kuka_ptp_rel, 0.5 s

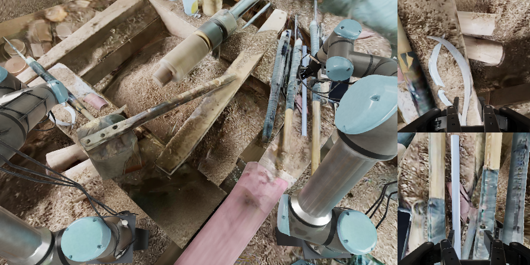R joints 72 -67 102 -126 -86 -6, 611 -422 89, 5 6 -100, 20 98 7, 53. L joints 109 -70 109 -144 -86 -16, 526 732 94, 20 15 -97, -59 80 0, 36. Camera -17 48 968, 42 1 -91, -2 -100 -2

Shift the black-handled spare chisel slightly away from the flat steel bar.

R: PTP_REL {A1 3.00, A2 -0.31, A3 0.31, A4 0.16, A5 -1.00, A6 3.90}
R: GRIP(54.1)
L: GRIP(35.3)
